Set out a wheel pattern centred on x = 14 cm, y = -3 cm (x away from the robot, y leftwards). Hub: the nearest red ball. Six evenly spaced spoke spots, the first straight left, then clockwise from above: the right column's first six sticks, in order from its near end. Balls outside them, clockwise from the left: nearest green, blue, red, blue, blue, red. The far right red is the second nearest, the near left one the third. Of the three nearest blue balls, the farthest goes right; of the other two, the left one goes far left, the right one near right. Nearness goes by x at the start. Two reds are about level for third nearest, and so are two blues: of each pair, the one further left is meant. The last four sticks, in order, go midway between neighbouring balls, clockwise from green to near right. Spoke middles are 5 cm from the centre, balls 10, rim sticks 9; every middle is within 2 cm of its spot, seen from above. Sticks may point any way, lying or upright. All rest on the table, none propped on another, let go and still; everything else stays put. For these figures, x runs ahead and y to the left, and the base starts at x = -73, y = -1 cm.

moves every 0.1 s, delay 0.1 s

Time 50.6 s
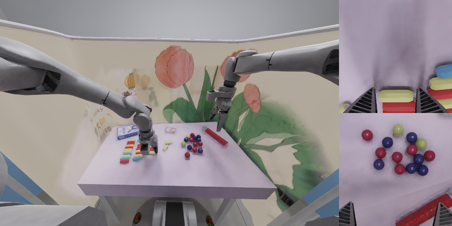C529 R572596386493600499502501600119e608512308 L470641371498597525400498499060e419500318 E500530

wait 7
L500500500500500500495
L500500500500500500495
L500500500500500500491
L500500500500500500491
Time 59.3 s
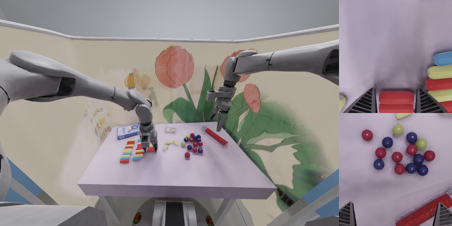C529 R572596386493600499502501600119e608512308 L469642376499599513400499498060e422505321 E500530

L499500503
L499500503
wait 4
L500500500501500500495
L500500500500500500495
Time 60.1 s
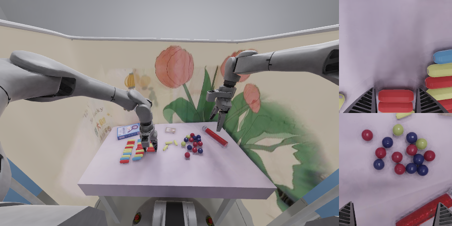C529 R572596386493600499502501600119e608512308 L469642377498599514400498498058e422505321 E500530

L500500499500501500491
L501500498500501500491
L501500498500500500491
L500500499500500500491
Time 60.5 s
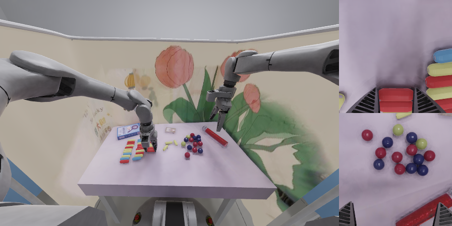C529 R572596386493600499502501600119e608512308 L469642377498599514400498498051e422505321 E500530

L500500500500500500495
L500500500500500500495
L500493500500500500495
L500487500500500500506
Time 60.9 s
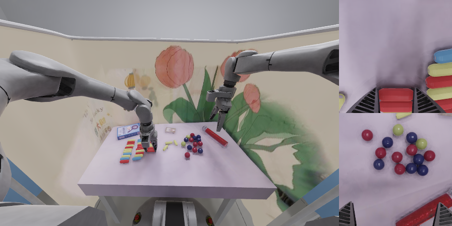C529 R572596386493600499502501600119e608512308 L469642377498599514400499498050e422505321 E500530

L505477501
L511471502500501500500
L531475506500504500500
L549482508500507500500
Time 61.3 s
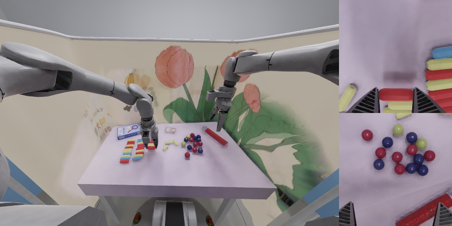C529 R572596386493600499502501600119e608512308 L473633377499599514400499499050e424501320 E500530

L564491509500509501500
L572499508500509501500
L573503507500509500500e557519514
L569504506499509500500e557522509
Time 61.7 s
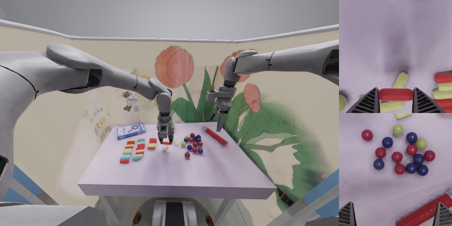C529 R572596386493600499502501600119e608512308 L499629381500599515400499510050e442502325 E500530

L550509502499507501500
L537511499499505501500
L519517499
L507523498
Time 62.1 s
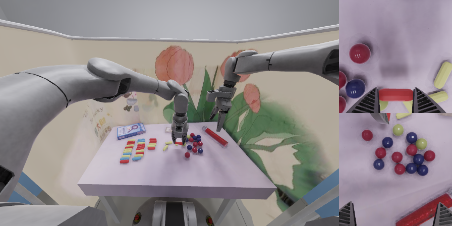C529 R572596386493600499502501600119e608512308 L518632383501599514402498518050e459509326 E500530

L501524498
L501522499
L501516501
L501511501
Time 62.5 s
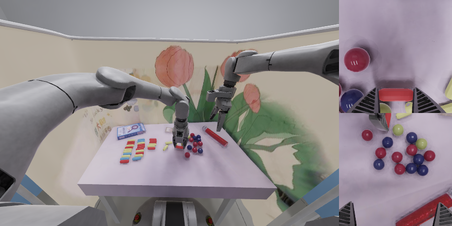C529 R572596386493600499502501600119e608512308 L518640382501599514402498519050e462514327 E500530

L501505501
L501502501
hold
hold
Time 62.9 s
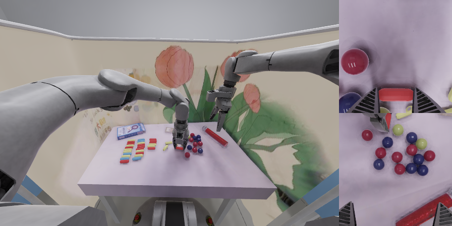C529 R572596386493600499502501600119e608512308 L519642382501599513402498519050e463515327 E500530

L500501501500500500514
L500501501501500500510
L500500500500500500505
hold
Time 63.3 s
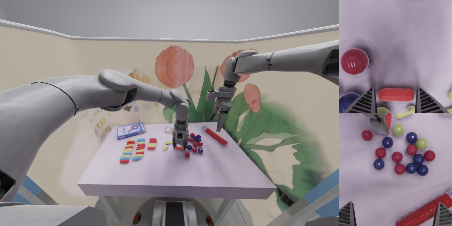C529 R572596386493600499502501600119e608512308 L519642382501599514402498518060e463516327 E500530

hold
L502500498
L501494498
L501487499
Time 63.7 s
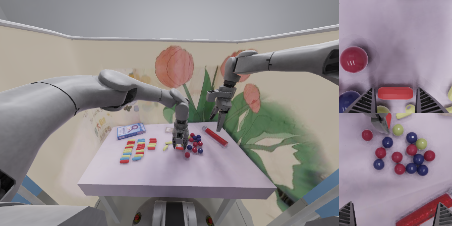C529 R572596386493600499502501600119e608512308 L519642382501599514402498518060e463515327 E500530

L499478501
L499472502
L487475502501499500500
L475481501500497500500
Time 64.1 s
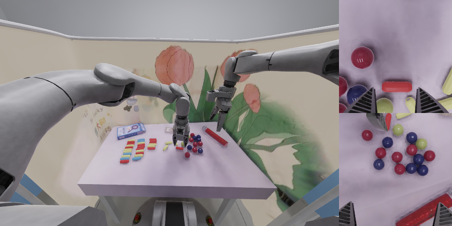C529 R572596386493600499502501600119e608512308 L519635382501599513402498518060e462511326 E500530

L456490501499494500500
L443495501499493500500
L434497500499491500500
L431497501499491500500
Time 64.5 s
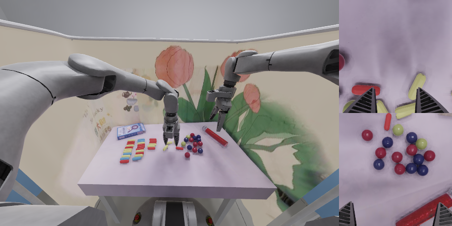C529 R572596386493600499502501600119e608512308 L500631380500599511401498512060e446506326 E500530

L434497501499491500500
L439497500499492500500
L455497500499495500500
L469497500499496500500
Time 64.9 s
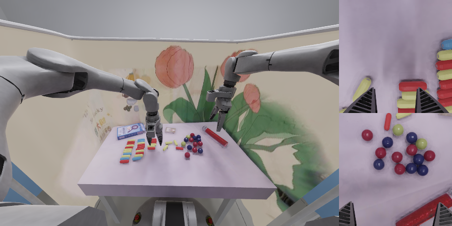C529 R572596386493600499502501600119e608512308 L475631380498600508400498500060e429503323 E500530

L484498501
L494498502
L498499501
L498499502
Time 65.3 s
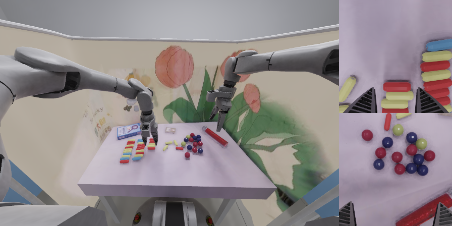C529 R572596386493600499502501600119e608512308 L470631380498600507400498498060e425503322 E500530

L499499502
L499499502
L499499501
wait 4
L499510501
L499520501
L500527499
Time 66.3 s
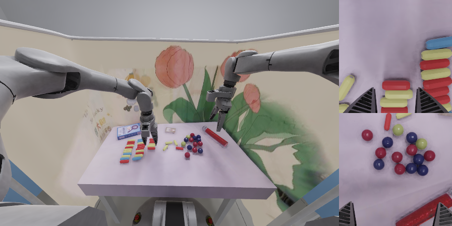C529 R572596386493600499502501600119e608512308 L469632381498600508400498498060e426504322 E500530

L501527499
L501521499
L501514499
L501507500
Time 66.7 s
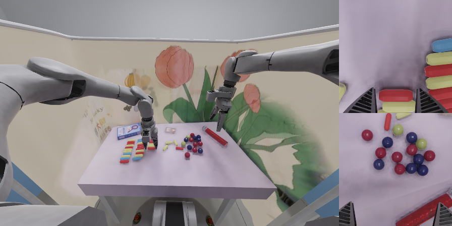C529 R572596386493600499502501600119e608512308 L469641380498600508400498498060e427508323 E500530

L500503501
L500502501
hold
hold
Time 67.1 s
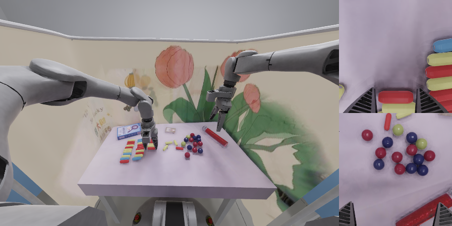C529 R572596386493600499502501600119e608512308 L469642380498600508400498498060e427509324 E500530

hold
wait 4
L500500500500501500495
L500500500500501500495
L500500499500500500491
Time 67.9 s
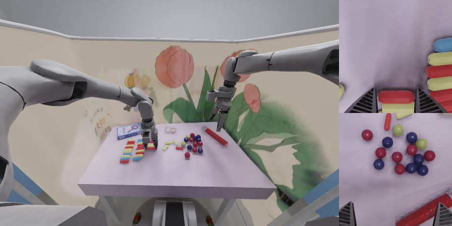C529 R572596386493600499502501600119e608512308 L469642381498600508400498498056e427509324 E500530

L500500499500500500491
L500500499500500500491
L500500499500500500491
L500500500500500500495
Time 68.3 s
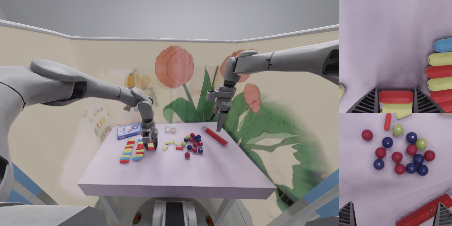C529 R572596386493600499502501600119e608512308 L469642381498600508400498498051e427509324 E500530

L500500500500500500495
L500493500500500500495
L500486500500500500506
L505476499500501500500
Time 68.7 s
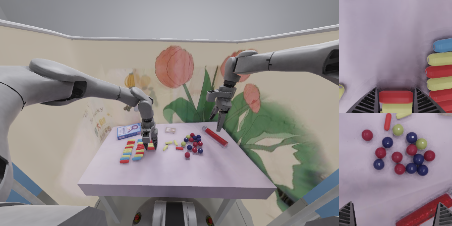C529 R572596386493600499502501600119e608512308 L469641380498600508400498498051e427508324 E500530

L510470499500503500500
L528474496500507499500
L544481492500511499500
L557490487500515500500
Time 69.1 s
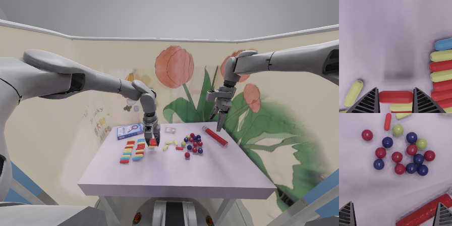C529 R572596386493600499502501600119e608512308 L476632379499600508400498504051e430504323 E500530

L564496486500517500500
L564499485500516500500
L560501486500515500500
L546504489500512500500e531511505
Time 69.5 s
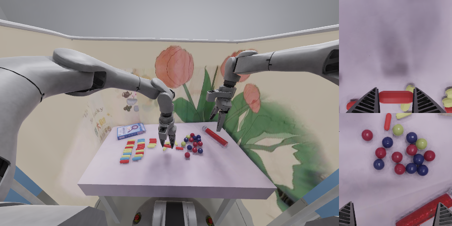C529 R572596386493600499502501600119e608512308 L501630373501600508403498526051e443504325 E500530

L533508492500509500500e523512504
L514518495499504501500
L506523497
L501523498
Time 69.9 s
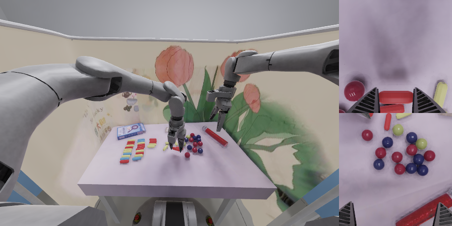C529 R572596386493600499502501600119e608512308 L512634371501600508406498535051e452508327 E500530

L501521499
L502515501
L502510500
L501505501
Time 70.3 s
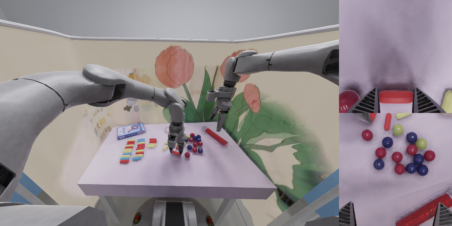C529 R572596386493600499502501600119e608512308 L512641370501600508407498536051e454512328 E500530

L501502501
hold
hold
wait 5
L500500501500500500514
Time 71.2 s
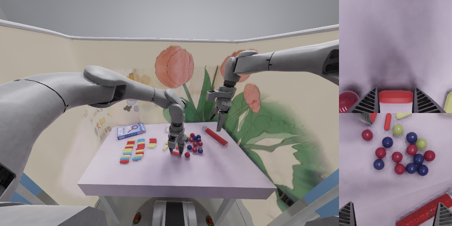C529 R572596386493600499502501600119e608512308 L512642370501600508406498535051e454513328 E500530

L500500501500500500510
L500500499500500500505
hold
hold
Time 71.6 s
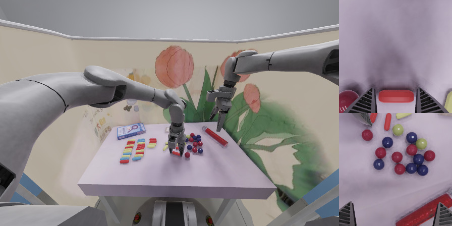C529 R572596386493600499502501600119e608512308 L512642370501600508406498535060e454513328 E500530

hold
L499493501
L499487501
L500478500
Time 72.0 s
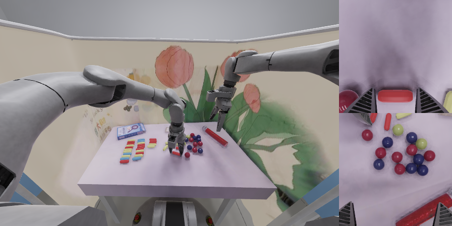C529 R572596386493600499502501600119e608512308 L512641370501600508406498535060e453512327 E500530

L501472499
L485475504500497500500
L469481509500493500500
L447490516500487500500
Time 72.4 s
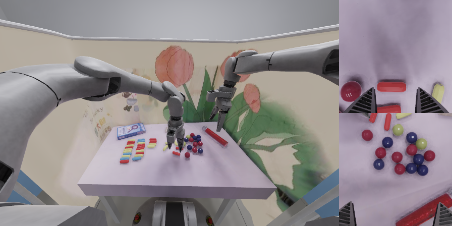C529 R572596386493600499502501600119e608512308 L508632371501600508405498532060e449507326 E500530

L433495521501482500500
L427497522501480500500
L429497522500481499500
L446498517500486499500
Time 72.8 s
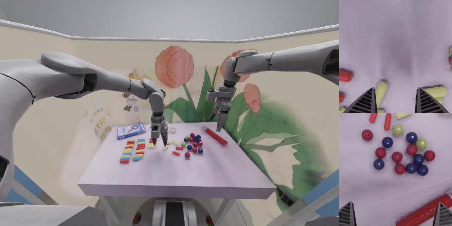C529 R572596386493600499502501600119e608512308 L482631380498600508400498509060e434505324 E500530

L462498511500490499500
L482498505500495499500
L495498501
L501498499
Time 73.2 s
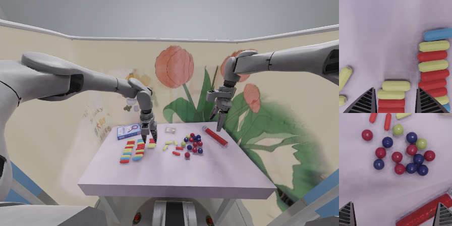C529 R572596386493600499502501600119e608512308 L468631385498600508400498497060e426505323 E500530

L502498499
L502499499
L502499499
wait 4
L500510501
L500520501500501500500
L498527500
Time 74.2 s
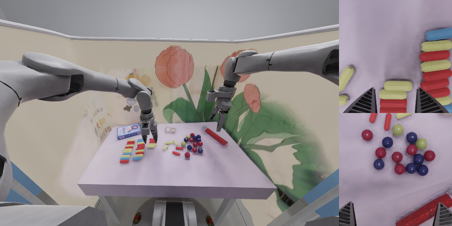C529 R572596386493600499502501600119e608512308 L469632385499600508400499497060e427506323 E500530

L498528499
L498521500
L498515501
L498508501
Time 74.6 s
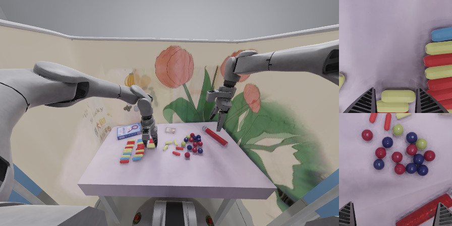C529 R572596386493600499502501600119e608512308 L469641384499600508400499498060e428510324 E500530

L498504501
L499502501
L499502501
L498502501
L498502501
L499502501
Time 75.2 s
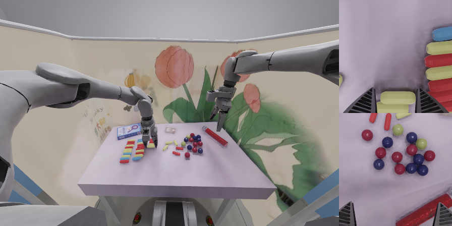C529 R572596386493600499502501600119e608512308 L469642385499600508400499498060e428511325 E500530

hold
hold
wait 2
L500500500500500500495
L500500500500500500495
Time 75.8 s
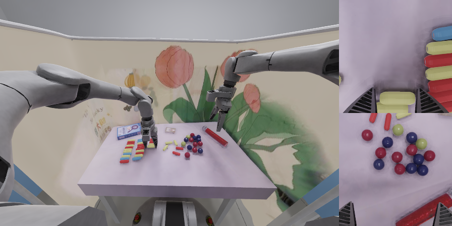C529 R572596386493600499502501600119e608512308 L468642385498600508400499498059e428512325 E500530

L500500500500500500491
L500500500500500500491
L500500500500500500491
L500500500500500500491
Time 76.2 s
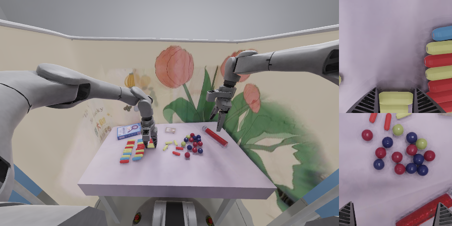C529 R572596386493600499502501600119e608512308 L468642385498600508400499498051e428512325 E500530

L500500500500500500495
L500500500500500500495
L500493500500500500495
L500487500500500500506
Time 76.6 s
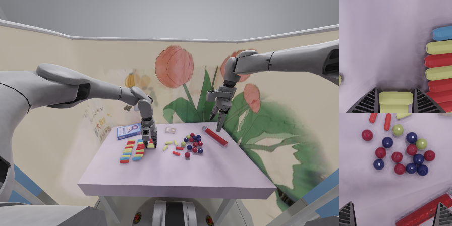C529 R572596386493600499502501600119e608512308 L468642385498600508400498498051e428511325 E500530

L503477499500498500500
L506470498499496500500
L516473497500485500500
L524480494501476500500
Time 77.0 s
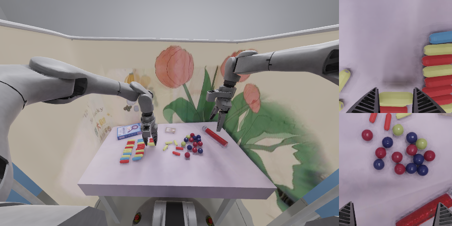C529 R572596386493600499502501600119e608512308 L470634384497600507400498491051e428507324 E500530

L532489490501468500500
L537495488500462500500
L541499485500459500500
L542501483500458500500e534494507
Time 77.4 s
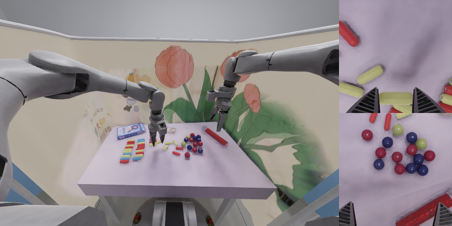C529 R572596386493600499502501600119e608512308 L482630380495600506416499446051e431504324 E500530

L539502482499460500500e538495507
L536498487500465501500
L526502491501476501500
L516508492500484501500
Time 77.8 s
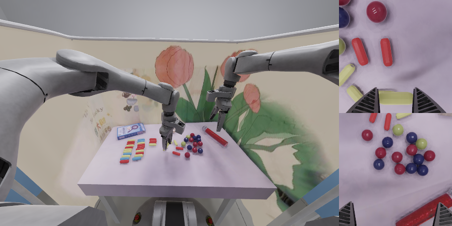C529 R572596386493600499502501600119e608512308 L497630373493600502455499411051e444504326 E500530

L508516495499492500500
L503523497
L501524497
L501522498
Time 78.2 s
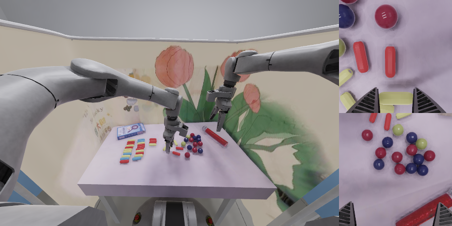C529 R572596386493600499502501600119e608512308 L499636372492600502465499406051e448509327 E500530

L501515499
L502510498e506503501
L502505499e505499500
L503500500
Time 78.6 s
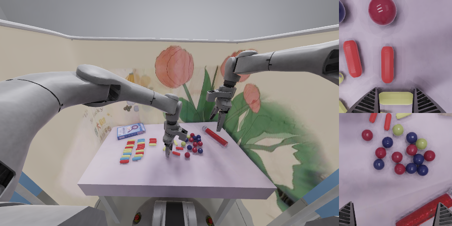C529 R572596386493600499502501600119e608512308 L499642372492600501465498406051e449512328 E500530

L503499500
L502499499
L502499499
L502499499
hold
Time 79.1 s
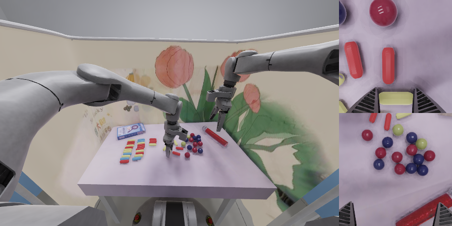C529 R572596386493600499502501600119e608512308 L500642372492600501465499406051e450511328 E500530

hold
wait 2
L500500500500500500514
L500500500500500500510
L500500500500500500505
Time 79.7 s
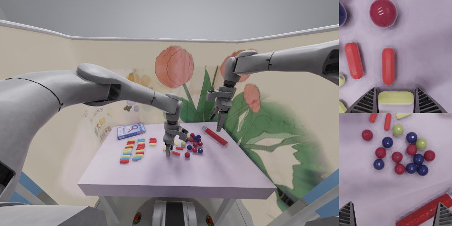C529 R572596386493600499502501600119e608512308 L500642372493600501465499406058e450511328 E500530

hold
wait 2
L500494500
L500487500
L497478501500502501500
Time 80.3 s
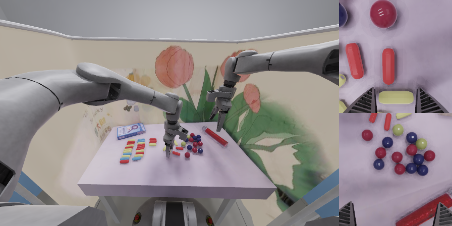C529 R572596386493600499502501600119e608512308 L500641372493600501464499407060e450510327 E500530

L495471503501505501500
L486475509503515501500
L476481515504524502500
L469489517504532503500
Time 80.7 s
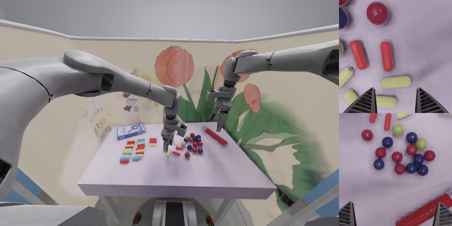C529 R572596386493600499502501600119e608512308 L496632374491600505450500413060e445503326 E500530

L465494520505538504500
L462496520505540504500
L463496521505541503500
L466496518505538503500
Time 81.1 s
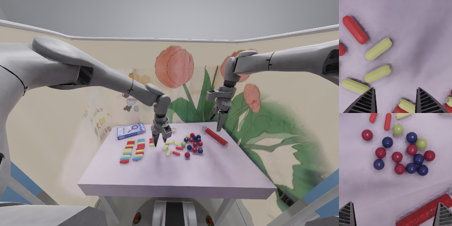C529 R572596386493600499502501600119e608512308 L482631382492598517412501453060e435498323 E500530

L468496517504534503500
L476497514503524502500
L482498509502515502500
L491498506502507501500
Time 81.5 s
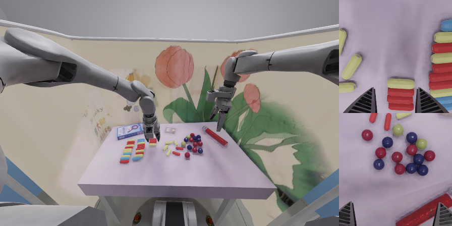C529 R572596386493600499502501600119e608512308 L472630388498597524400499495060e428496320 E500530

L496498504
L498499503
L499500502
L499500502
hold
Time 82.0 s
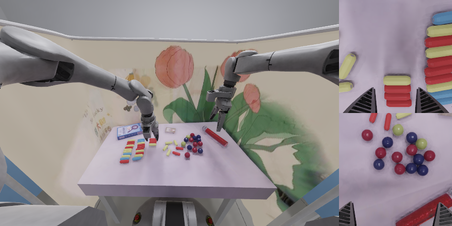C529 R572596386493600499502501600119e608512308 L471630389498597525400498498060e427496320 E500530

hold
L499510501
L499520502
L499527499
L500527499
